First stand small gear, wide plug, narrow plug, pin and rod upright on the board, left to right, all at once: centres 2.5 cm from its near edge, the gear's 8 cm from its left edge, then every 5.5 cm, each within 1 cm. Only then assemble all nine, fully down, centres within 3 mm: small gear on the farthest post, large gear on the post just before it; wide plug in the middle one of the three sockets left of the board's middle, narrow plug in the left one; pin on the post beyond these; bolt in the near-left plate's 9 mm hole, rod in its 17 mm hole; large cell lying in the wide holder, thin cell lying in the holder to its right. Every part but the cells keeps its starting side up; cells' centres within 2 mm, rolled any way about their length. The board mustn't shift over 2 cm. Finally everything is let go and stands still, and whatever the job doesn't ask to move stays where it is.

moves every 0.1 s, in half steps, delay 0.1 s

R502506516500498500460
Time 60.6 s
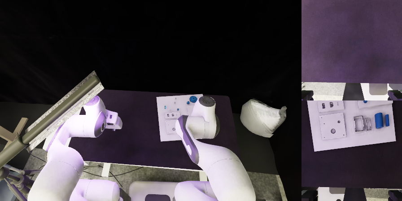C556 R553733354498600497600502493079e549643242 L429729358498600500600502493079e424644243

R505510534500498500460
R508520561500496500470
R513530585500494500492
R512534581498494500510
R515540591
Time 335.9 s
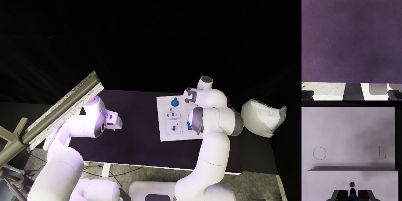C556 R582787434500600501600500505011e563670337 L429729358498600500600502493078e424644243

R499502494
R500502496
hold
hold
hold
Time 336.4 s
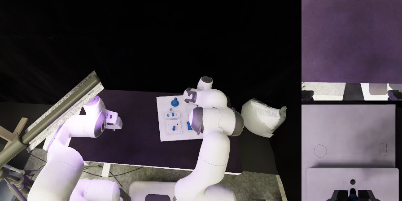C556 R581787433500600500600500505011e562669336 L429729358498600500600502493078e424644243

R493490495
R485480487
R463476470
R443476455
R428482441
R419488436
R426492439
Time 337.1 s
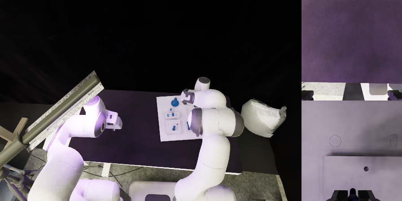C556 R573783426499600498600501507011e559664332 L429729358498600500600502493078e424644243

R426496439506504499490
R426498439506504499490
R430498443506502499490
R428498441506502499490
R426496441508502499490
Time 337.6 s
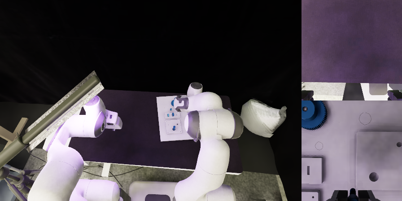C556 R559784415499600497600501507011e554657326 L429729358498600500600502493078e424644243

R428496445508502499490
R426500443508502497490
R428504447506502497490
R435506452506502497490
R453504469508502499490
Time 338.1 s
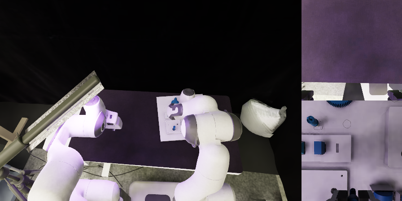C556 R546784403499600497600501506011e550653321 L429729358498600500600502493078e424644243

R468514481508502499490
R479520492508502499490
R483526496508502499490
R482528500506502499490
R482528504506502499490
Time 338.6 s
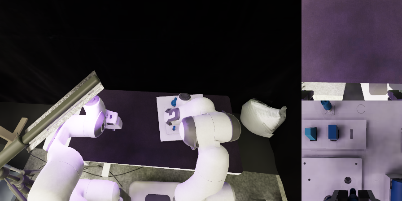C556 R542787398499600498600501506011e548652320 L429729358498600500600502493078e424644243

R485528510506502499490
R487532515506502499490
R490534517506502499490
R492536519506502497490
R492532519506500497490
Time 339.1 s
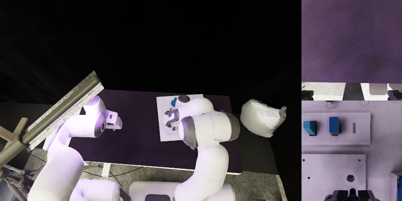C556 R541789397499600498600501506011e548653321 L429729358498600500600502493078e424644243

R492526521506500499490
R492522523508500499490
R494518523508502499490
R494516523506502499490
R494516521
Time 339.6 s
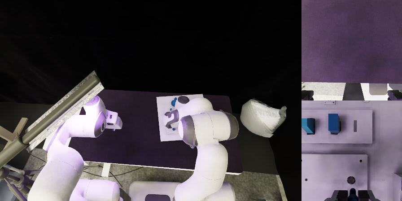C556 R541791397499600498600501506011e548654322 L429729358498600500600502493078e424644243

R494516521
R494516521
R494516521
R494514521
R494512519
R495506515
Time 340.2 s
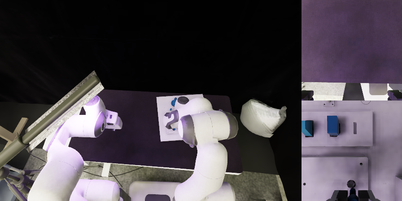C556 R541792398500600500600500505011e548654323 L429729358498600500600502493078e424644243

R495502511
R497500508
R497500508
R497500506
R497500506
R497500506
R497500506
R497498506
R497500506
R499500506
R498500504
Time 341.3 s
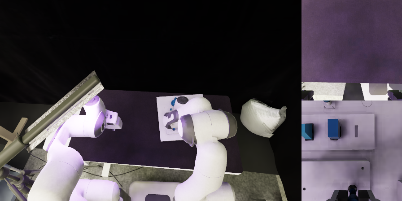C556 R540793399500600500600500505011e548655324 L429729358498600500600502493078e424644243

hold
hold
hold
R500502502
R500504502
R500504502
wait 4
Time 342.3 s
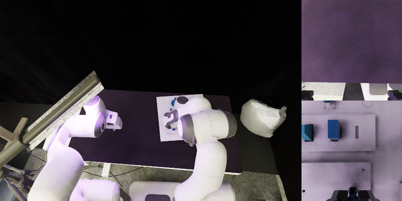C556 R540793400500600501600500505011e548656325 L429729358498600500600502493078e424644243

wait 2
R502504498
R502506498
R502508498
R502510498
R502514498
R502516498
R502518498
R502518498
R502518496
R502518496
R502518496
R502518496
R502518496
R502518496
R502518496
R502518496
R502518496
R502518496
R502518496
R502518496
R502518496
R502504496
R502492496
R502492496
R502492496
R502492496
R502492496
R502492496
R502492496
R502492496
R502492496
R502492496
R502492496
R501492494
R501494494
R501496494
R501498494
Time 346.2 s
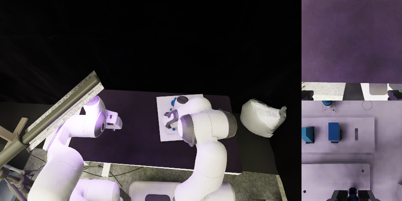C556 R540792400500600501600500505011e548655324 L429729358498600500600502493078e424644243

R501500494
R499500494
R500500496
hold
hold
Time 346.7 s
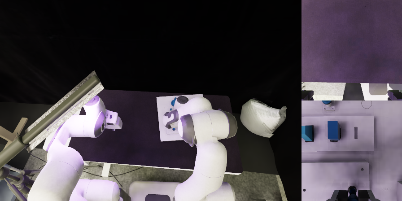C556 R541793399500600500600500505011e548655324 L429729358498600500600502493078e424644243

hold
R500502498
R500506496
R500508498
R500510498
R500512500
R500514502
R498518504
R498520504
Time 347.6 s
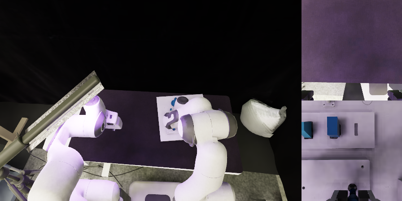C556 R541793399500600500600500505011e548655324 L429729358498600500600502493078e424644243

R499520506
R499522506
R499522508
R499520508
R499520508
R499518510
R499518510
R499518510
R499518510
R499518510
R499518510
R499518510
R499518508
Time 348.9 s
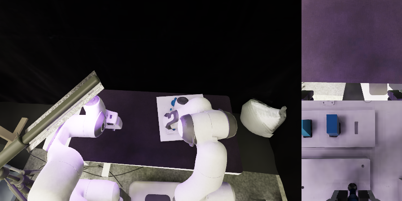C556 R541793399500600500600500505011e548655324 L429729358498600500600502493078e424644243

R499518506
R500518504
R500518502
R500518502
R500518502
R500518502
R500518502
R500518502
R500518502
R500518502
R500518502
R500504502
R500490502
R500490502
R500490502
R500490502
R500490502
R500490500
R500490500
R500490500
R500490498
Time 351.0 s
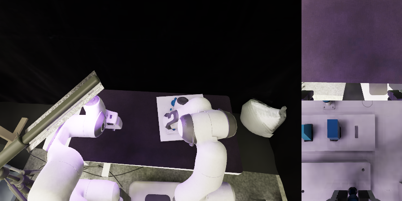C556 R540793400499600501600500505011e548656325 L429729358498600500600502493078e424644243

R500492498
R500492498
R500492498
R500492498
R500492498
R500492498
R500492498
R500492498
R500492498
R500494496
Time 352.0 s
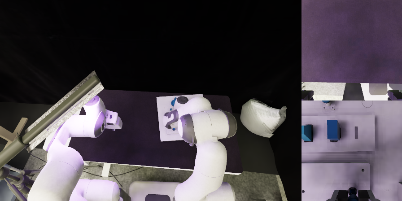C556 R540793400500600500600500505011e548656325 L429729358498600500600502493078e424644243

R500494496
R500496496
R500498496
R502498496
R502498496
R502498496
R502498496
R502498496
R502500496
R502500496
R502500496
R502500496
R502500496
R502500496
R502500496
hold
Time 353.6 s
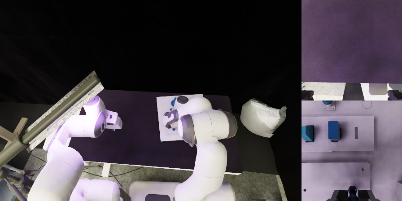C556 R541792400500600500600500505011e548655324 L429729358498600500600502493078e424644243

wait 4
R498504502
R498508502
R498508502
R498508502
R498508502
R498508504
R498506504
R498506504
R498506504
R498506504
R498506504
R498506504
R498506504
R498506504
R498506504
R498506504
R498504504
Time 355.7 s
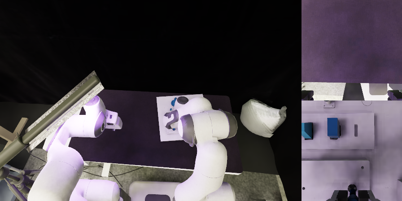C556 R541793399500600500600500505011e548655324 L429729358498600500600502493078e424644243

R498502504
R498500504
R499498506
R499498506
R499498506
R498498504
R498498504
R498498504
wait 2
R498502502
R498506502
R498508502
R498512502
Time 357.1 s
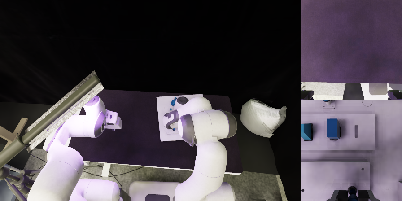C556 R541794399500600500600500505011e548656325 L429729358498600500600502493078e424644243

R498512502
R500514502
R500512502
R500510502
R500506502
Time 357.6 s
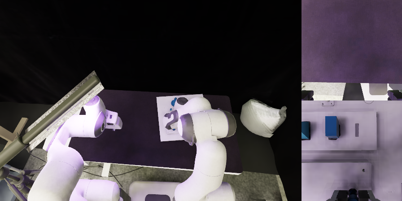C556 R540795399499600501600501505011e548657326 L429729358498600500600502493078e424644243

R500504502
hold
hold
R500502502500498500514
R500502502500498500512
R500500500500500500512
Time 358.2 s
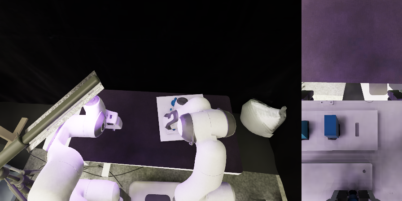C556 R540796399499600500600501505017e548657326 L429729358498600500600502493078e424644243

hold
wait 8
R500490500
R500478500
R500456500
R500434498
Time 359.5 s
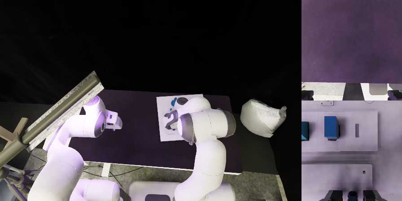C556 R540795400499600501600501505023e548657326 L429729358498600500600502493078e424644243

R499404494
R501382488
R499364488
R499354488
R499354492496498498540
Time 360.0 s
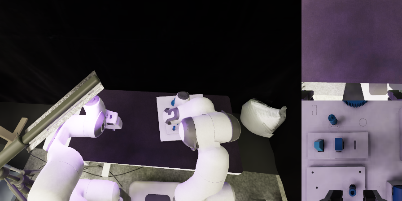C556 R540778403499600503600501504023e548650316 L429729358498600500600502493078e424644243

R500358496496498498540
R502376500496498498540
R502394502494498499521
R502420500494498501509
R502440498494498501500
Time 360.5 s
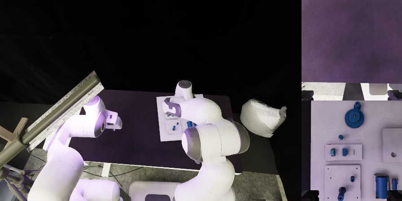C556 R540757406500600504600500505076e548644305 L429729358498600500600502493078e424644243

R501462494492498501500
R503478490492498499500
R503486488492498499500
R503488486494498499500
R503490486494498499500
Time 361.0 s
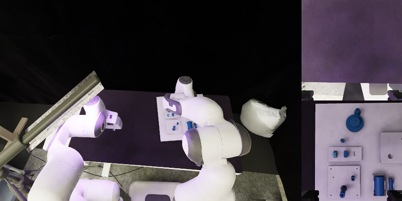C556 R540754407499600503600501505076e548643303 L429729358498600500600502493078e424644243

R503490486494498499500
R505490485494498499500
R505490485494498499500
R505490485494498499500
R505490485494498499500
R505490485494498499500
R503488488
R503488492
R504492496
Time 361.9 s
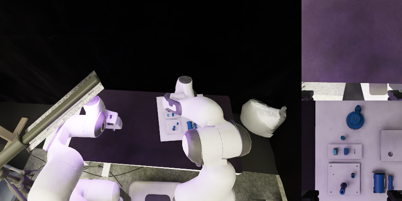C556 R540753406499600501600501506076e548643303 L429729358498600500600502493078e424644243

R504494498
R504498498
R504498498
R504498498
R504498498
R504498498
R504498498
R504498498
R504498500
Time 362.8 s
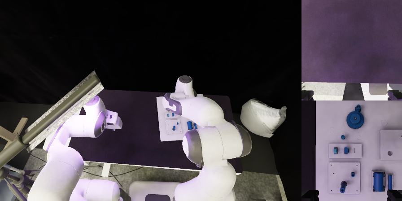C556 R540753406499600501600501506076e548643302 L429729358498600500600502493078e424644243

hold
hold
hold
hold
hold
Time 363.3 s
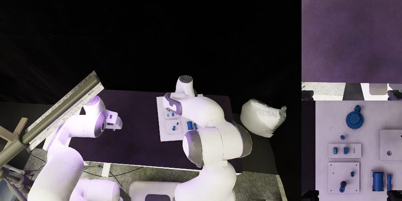C556 R540752406499600501600501506076e548642302 L429729358498600500600502493078e424644243

hold
hold
hold
hold
hold
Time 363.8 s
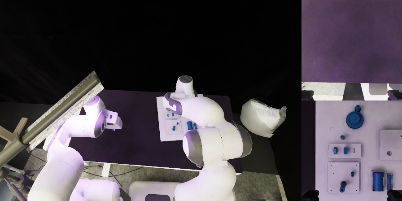C556 R540752406499600501600501506076e548642302 L429729358498600500600502493078e424644243

hold
hold
hold
hold
hold
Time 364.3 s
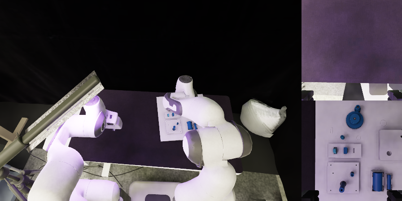C556 R540752406500600501600500506076e548642302 L429729358498600500600502493078e424644243

done
